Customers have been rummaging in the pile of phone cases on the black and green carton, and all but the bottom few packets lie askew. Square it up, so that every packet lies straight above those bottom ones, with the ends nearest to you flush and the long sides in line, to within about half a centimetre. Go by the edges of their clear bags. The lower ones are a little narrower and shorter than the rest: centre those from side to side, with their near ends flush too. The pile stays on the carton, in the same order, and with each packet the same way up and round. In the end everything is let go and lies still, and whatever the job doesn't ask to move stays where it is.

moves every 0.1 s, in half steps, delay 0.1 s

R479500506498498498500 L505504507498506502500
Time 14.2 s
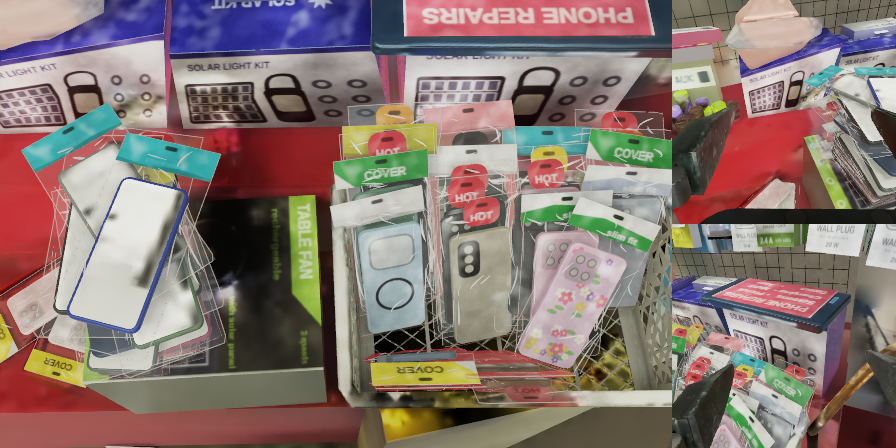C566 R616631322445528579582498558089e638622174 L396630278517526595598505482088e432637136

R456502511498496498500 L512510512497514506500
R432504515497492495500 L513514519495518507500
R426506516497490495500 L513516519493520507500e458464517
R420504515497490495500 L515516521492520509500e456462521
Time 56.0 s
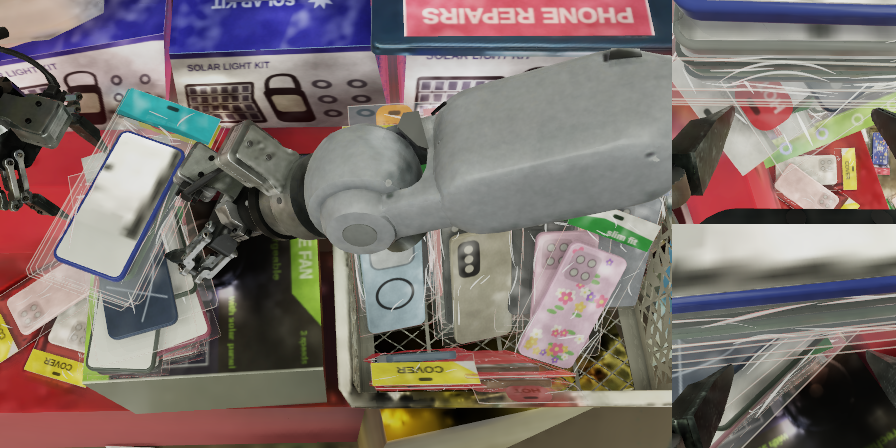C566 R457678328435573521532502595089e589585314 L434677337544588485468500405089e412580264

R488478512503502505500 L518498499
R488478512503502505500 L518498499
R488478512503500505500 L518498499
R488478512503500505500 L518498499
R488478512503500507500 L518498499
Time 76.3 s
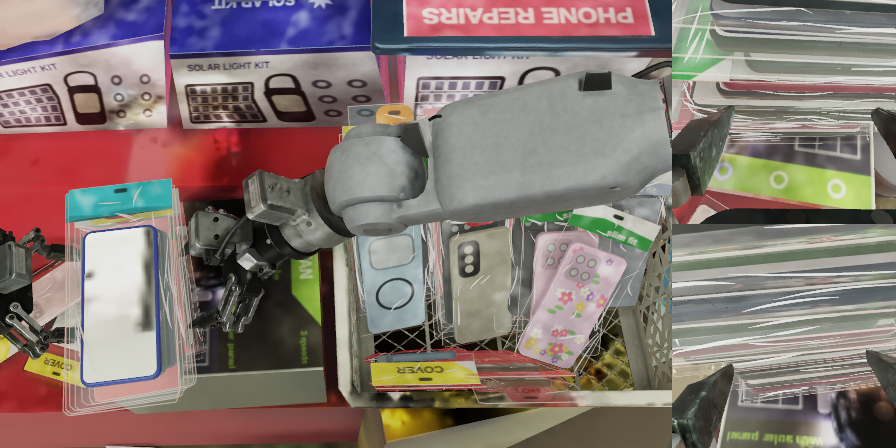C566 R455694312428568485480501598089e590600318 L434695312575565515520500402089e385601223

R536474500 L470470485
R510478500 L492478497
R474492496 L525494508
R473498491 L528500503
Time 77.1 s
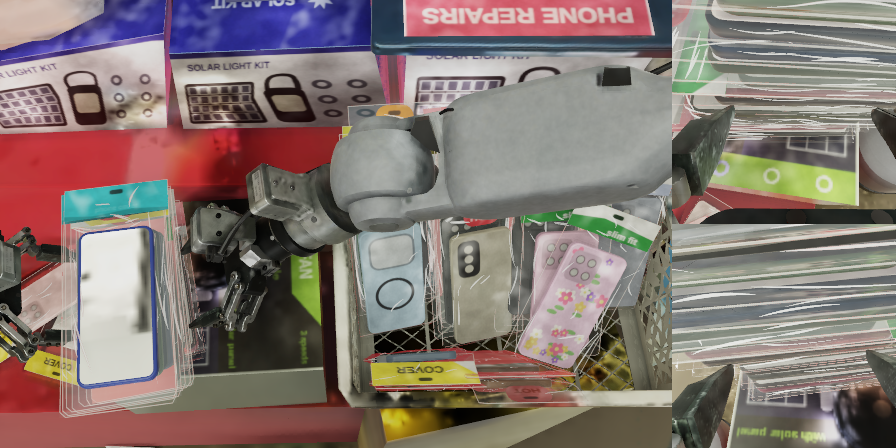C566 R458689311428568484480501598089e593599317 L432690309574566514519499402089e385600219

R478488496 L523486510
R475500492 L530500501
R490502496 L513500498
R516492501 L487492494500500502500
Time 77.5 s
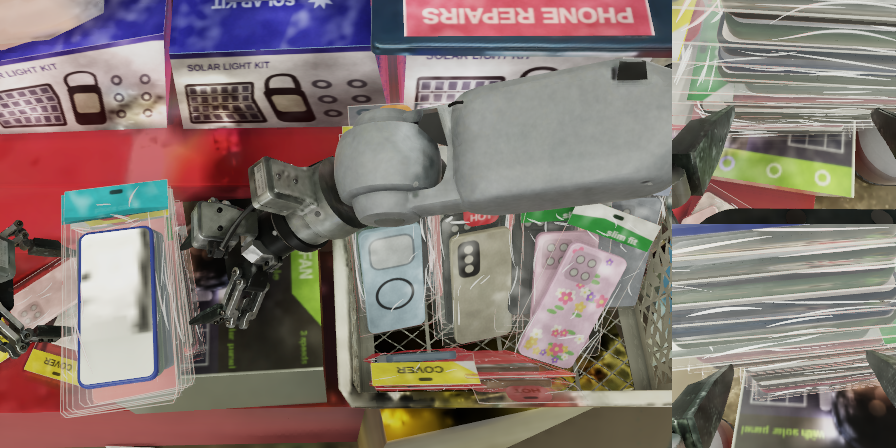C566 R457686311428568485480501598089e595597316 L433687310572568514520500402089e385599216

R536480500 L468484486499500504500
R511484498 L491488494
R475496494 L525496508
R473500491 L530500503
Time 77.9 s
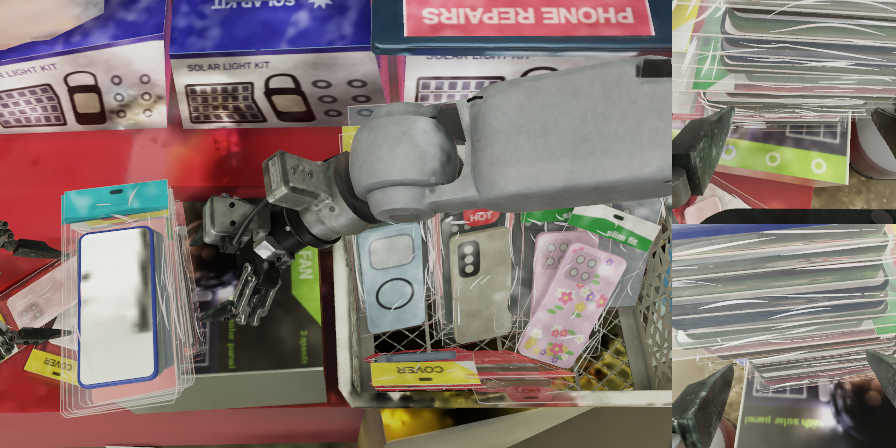C566 R459684311428568485480501598089e598596315 L431685309570569515520500402089e385599214

R492502497 L513498498
R518486501 L487486492499500504500
R536472502 L470472485498500510500
R510478500 L494478497499500506500
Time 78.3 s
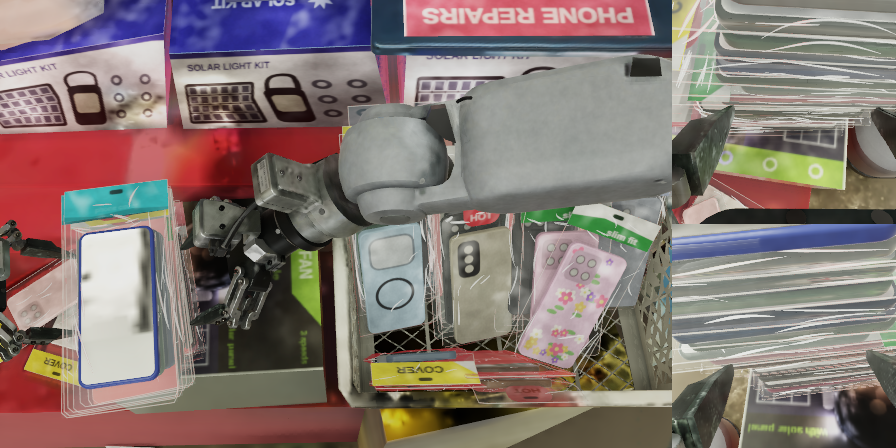C566 R458683310428568484480501598089e596596316 L432684308570570514519500402089e385599214

R475492494 L531490507
R473500491 L530500503
R490502496 L513500498
R516486499 L487486492499500504500
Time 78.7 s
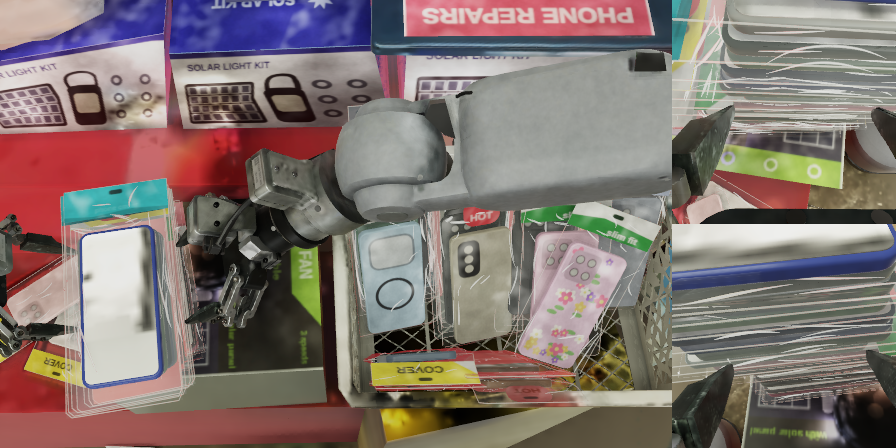C566 R457681310428568485480501598089e597594315 L433681309567573514520500402089e385598213

R536472500 L468472486498500510500
R510478500 L492478497501500506500
R474492496 L527492509
R473500491 L528500503
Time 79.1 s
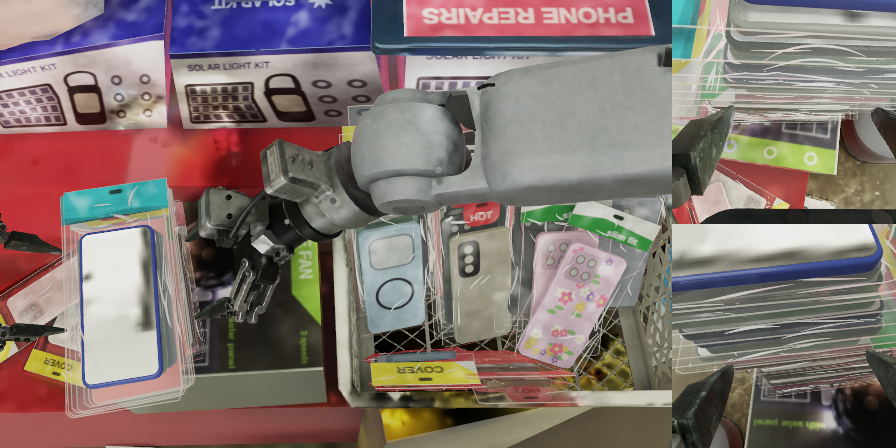C566 R461677310428568485481501598089e600593314 L430678307565575513520500402089e385597211

R490502496 L510500500
R516486499 L487486494500500502500
R535472500 L468472486499500504500
R510476500 L490478496
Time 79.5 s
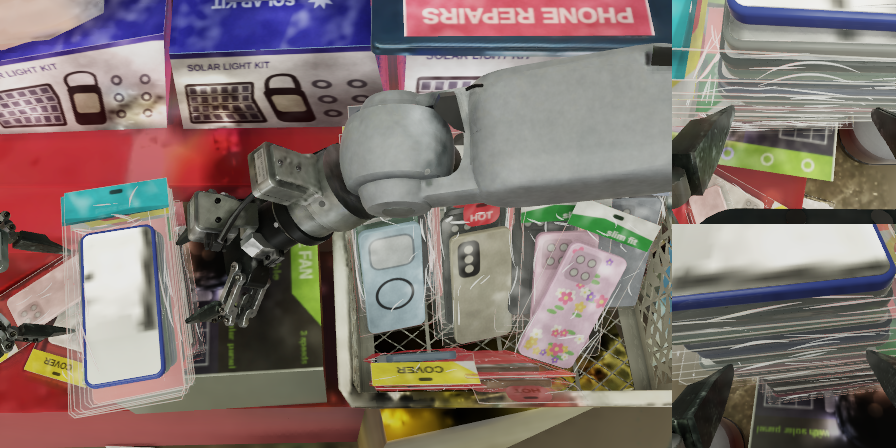C566 R459676309428568485480501598089e598592314 L432676307564576512519500402089e386597211

R474490496 L523492508
R473500491 L528500505e505482509
R490502496 L512500500e503486507
R516486499 L487486494
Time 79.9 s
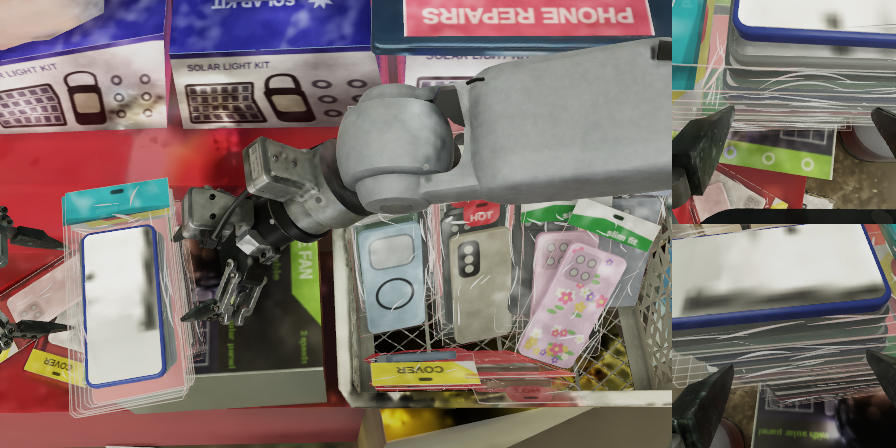C566 R458674308428568485480501598089e598590314 L433675307563577513520500402089e386596210

R535472500 L470472487
R510476500 L490478498
R474490496 L523492508
R473500491 L526500504
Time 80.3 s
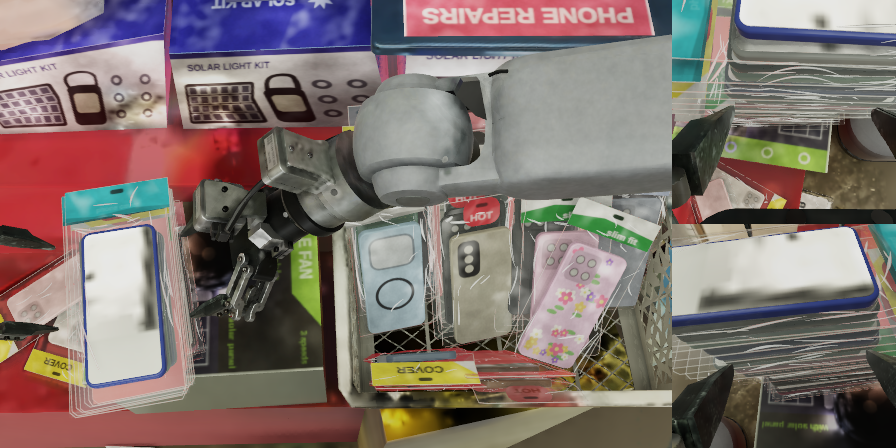C566 R460670308428568485480501598089e601589312 L432671306563576513520500402089e386596208

R490502496 L510500500
R516486499 L487486494
R535472500 L470470487
R520478501e519474483 L478478496e504490490
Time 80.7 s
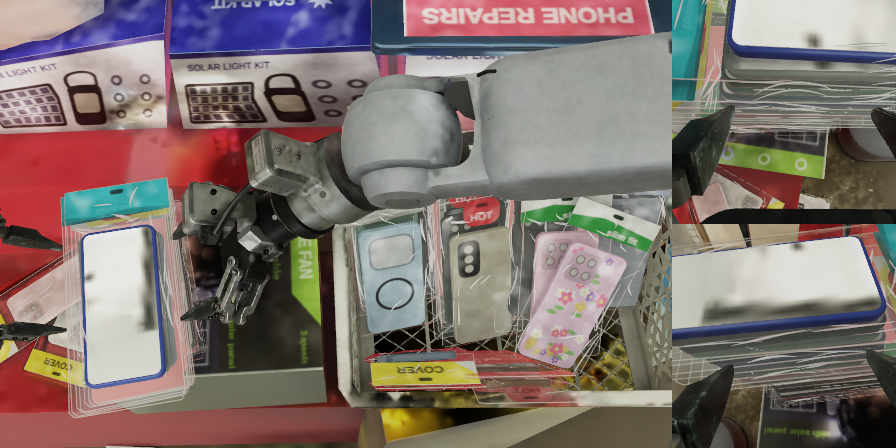C566 R459670307428568485480501598089e600589313 L433670305563576512519500402089e386595208

R496492499e493476493 L499494504e506480501
R489502496 L510502502
R490500500 L510500502
R488498500 L510500502
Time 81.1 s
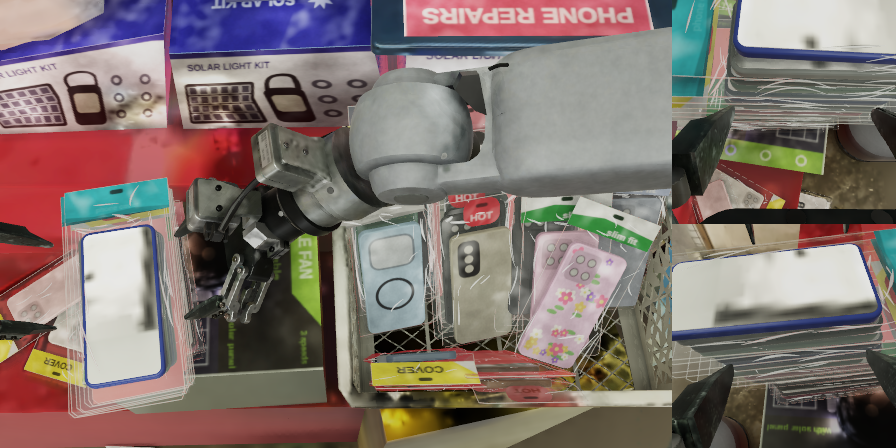C566 R460667307428568485480501598089e601585311 L432668305563576513520500402089e387593207

R488498498 L512502502
R488500498 L512500502
R492502499 L508500501e507480505
R496500499e492488497 L504500501e505482505
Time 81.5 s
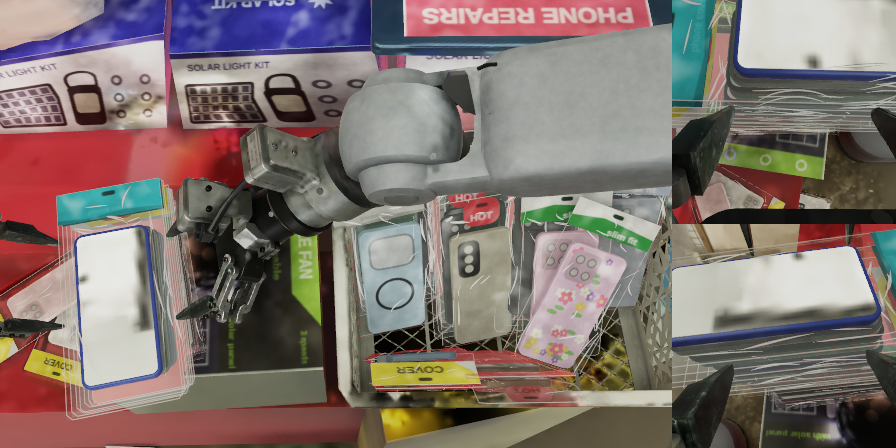C566 R458667307428568485480501598089e599585311 L433668306563577513520500402089e387592208

R496498497e494488497 L504498501
L506498499
L506498499
L504498499
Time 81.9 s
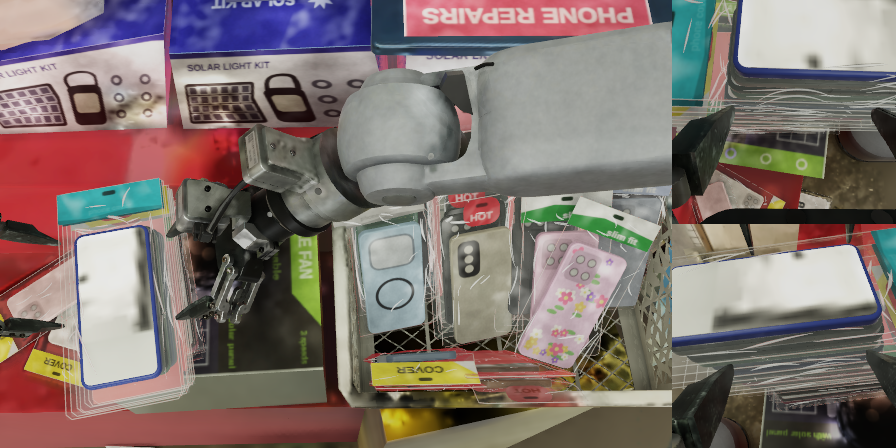C566 R458667307429568485480501598089e598584311 L433668306563577513520500402089e387591208

R496498499 L504498499
R496498499 L504498499
R496498497 L504500499
R496498497 L504500499
R496498499 L504500499
R496498499 L504498499
R496498497 L504498499
R496498497 L504500499
R496496499 L504500499
R496496499 L504500499
R510496502 L490496496
R524494504 L479492494
R530492505 L471504493505490497500
R526488504 L469520493511480494500
R534480504 L474532483514474488500
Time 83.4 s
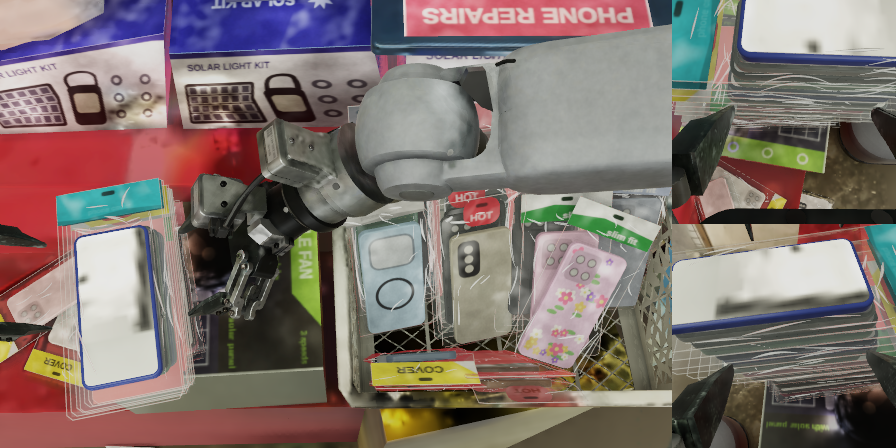C566 R461666308428568485480501598089e601584310 L430667305563576515522502402089e387593205

R544476506 L479530482519470487500e516802409
R547472508 L489528484523470486494
R545472508 L484516487525468484494e576696424
R545472508 L484524477523468486493e580610414
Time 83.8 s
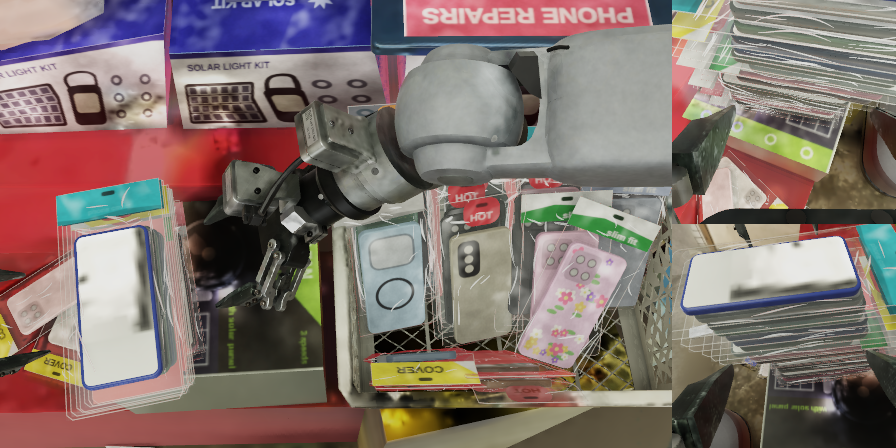C566 R470661309428568484480501598089e610582305 L424676301563566540544511411086e392645185

R546472506e541480464 L483534471518470489500
R546470506e539478462 L490542462516470489494
R546468506 L492540462518470489500e602548406
R546470506 L501540458519470487494e611528402
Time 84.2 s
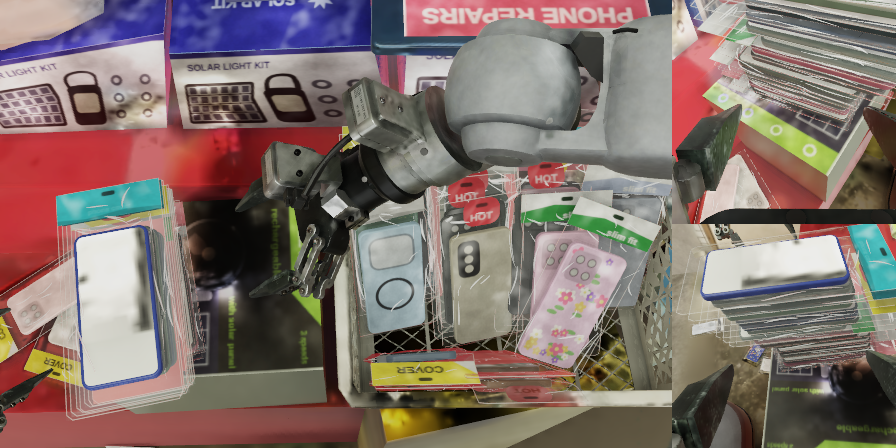C566 R479655309428568484480501598089e618579299 L421682295557553562565518426079e411665168

R544470506 L506542452517470487500
R544470506 L514542454517470487494
R544468506 L516538456518468489500e642518433
R544468504e534486459 L523534461518470489494e644508444
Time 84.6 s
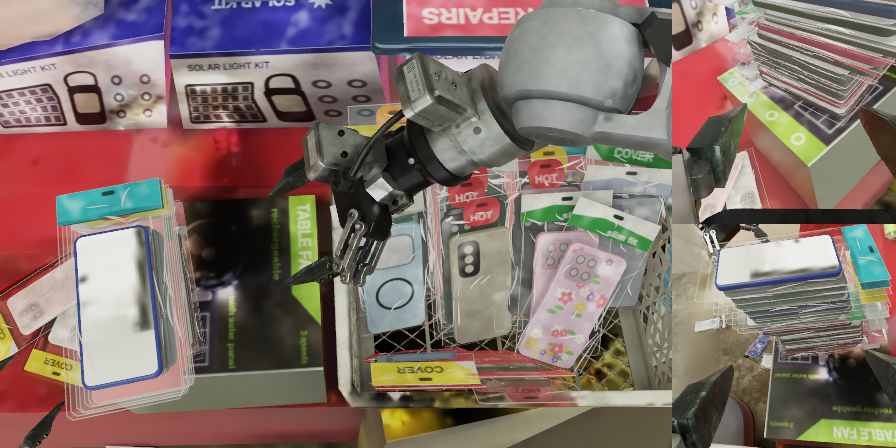C566 R487649310428568484480501598089e626579293 L421690286545539581581520445073e438672152

R544468504e532484457 L529536462517470487500
R528480505 L535532472519470487495
R510492504 L541528477519470487500
L546522490519470487500e610460473
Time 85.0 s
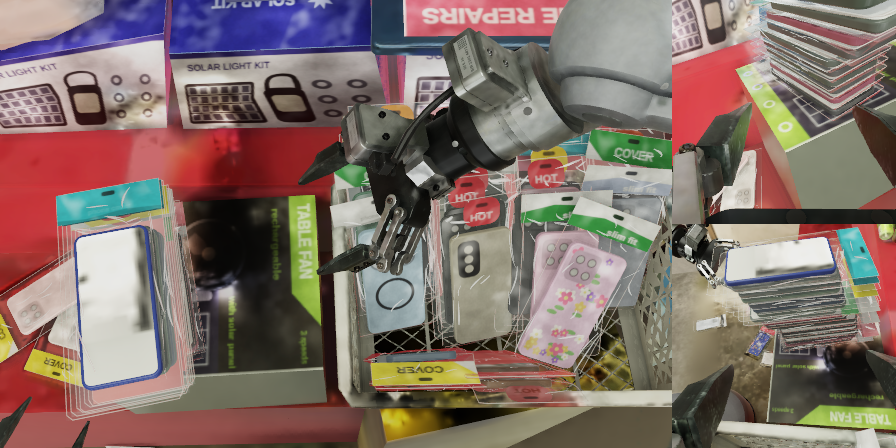C566 R494644311428568485480501598089e631577287 L426696279527524593593519468067e468673144

L549518496519470485500e592448473
Re493480491 L562516503517474485500
Re492476490 L563512513517472485500
L563502523519474485500e508440467
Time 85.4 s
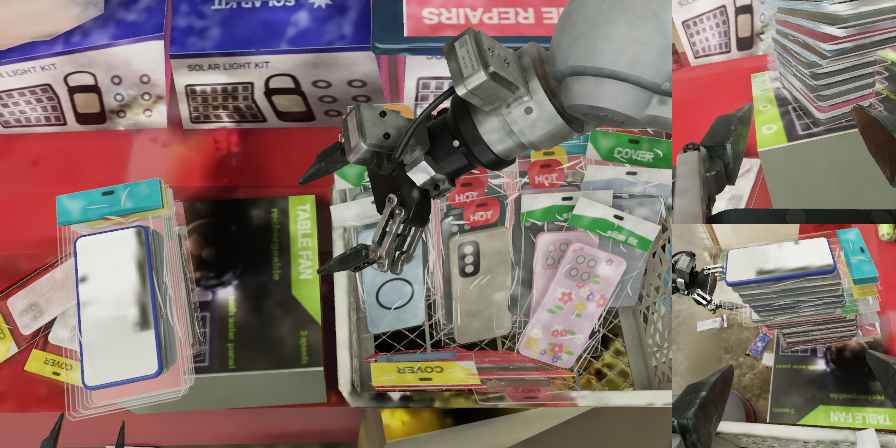C566 R494644311428567485480501598089e631576286 L433700278509511599598514489066e488666141

L563504521515480486500e489454472
L556504518510486490500
L544500516510488492500
L532498516507490493500e491494494
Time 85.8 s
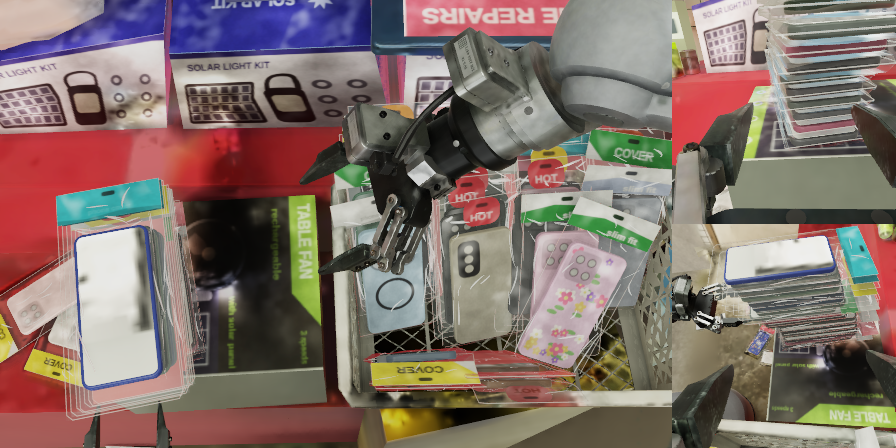C566 R494644311428568485480501598089e630575286 L443700282492500600599508508066e490658137

Re493482493 L528502513505492493500e483498495
Re493482493 L525502510505494495500
L521504508505496497500
L515502507505496497500e472502495
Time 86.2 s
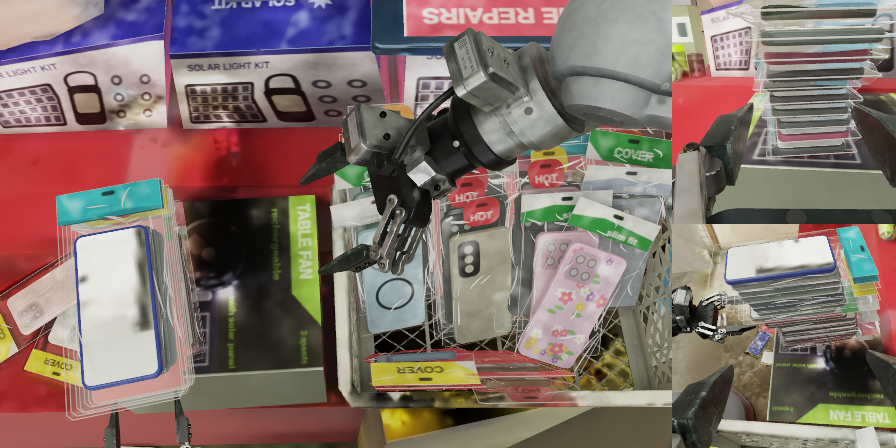C566 R494644311428568485480501598089e630573285 L447699284484496599599503516066e489657136

L515502509503496496500e459500491
L523504508503498496500
L521504508503496496500
L511502504e462502495
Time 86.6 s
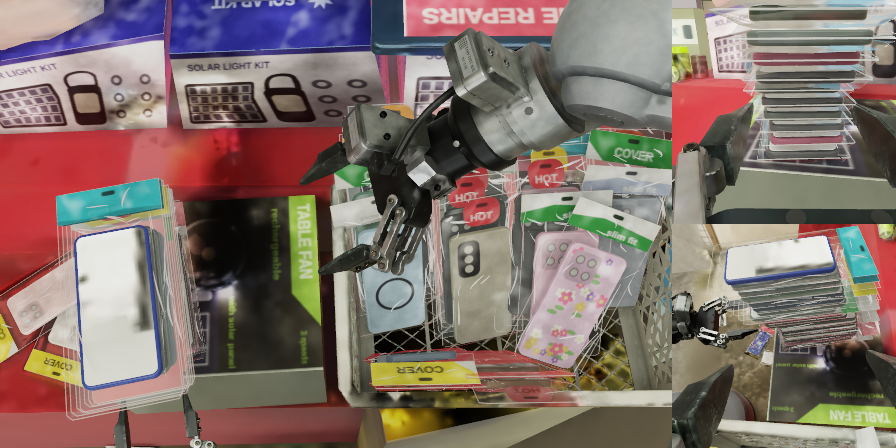C566 R494644311428568485480501598089e629573285 L450699286481494598598502519066e486657136

Re495488495 L506500503e451500491
Re495488495 L512502502
L508502501
L506502501
